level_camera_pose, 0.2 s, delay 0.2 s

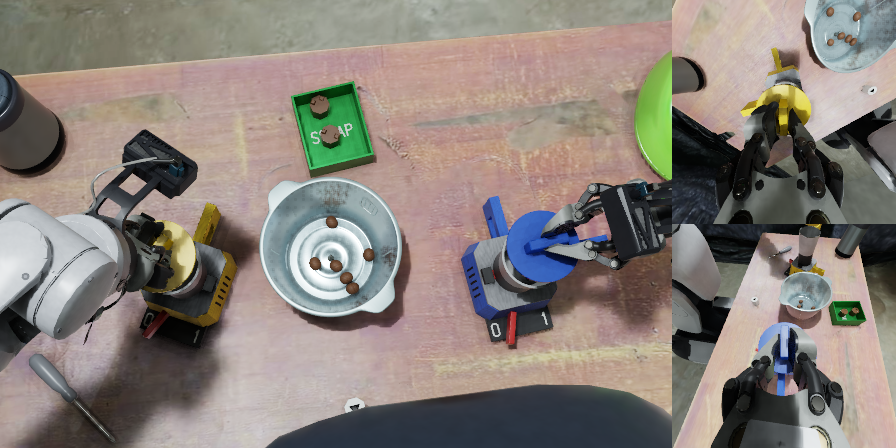R 233 855 171, -88 43 -19, -22 -2 98, 11. L -197 860 160, 15 96 23, 84 1 -55, 11. Camera 1082, 0 98 22, 100 0 0
R558714293412543481478498598011 L451715290515596523584501445011

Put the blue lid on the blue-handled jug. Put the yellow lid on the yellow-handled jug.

R558716291412543480477498597000 L452717290515596523583501444000
